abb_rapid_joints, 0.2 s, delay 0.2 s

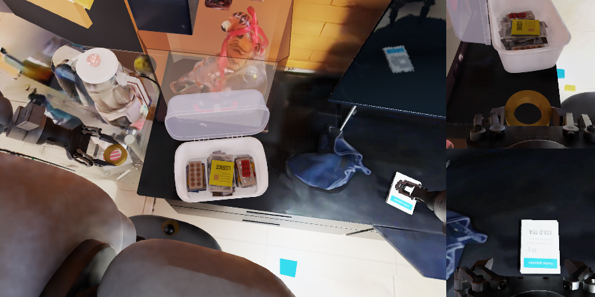R joints -53 2 -23 72 96 -20 -7, 347 -697 126, 39 -11 -91, -24 -97 1, 93. L joints 0 -18 84 -113 -36 2 16, 259 112 142, 10 -68 -73, -99 -15 0, 60. Camera 60 -241 908, 35 8 -93, 23 -97 0
T_ROB_R: MoveAbsJ [-52.9,2.2,-23.4,71.8,95.6,-19.8,-7.0], vmax, fine, tool0;
T_ROB_R: g_MoveTo 92.6;
T_ROB_L: MoveAbsJ [-0.4,-17.8,84.4,-113.4,-35.6,2.4,16.4], vmax, fine, tool0;
T_ROB_L: g_MoveTo 59.8;

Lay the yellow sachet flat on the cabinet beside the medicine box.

T_ROB_R: MoveAbsJ [-51.7,0.7,-22.6,80.1,89.5,-24.5,-5.2], vmax, fine, tool0;
T_ROB_R: g_MoveTo 93.2;
T_ROB_L: g_MoveTo 52.3;
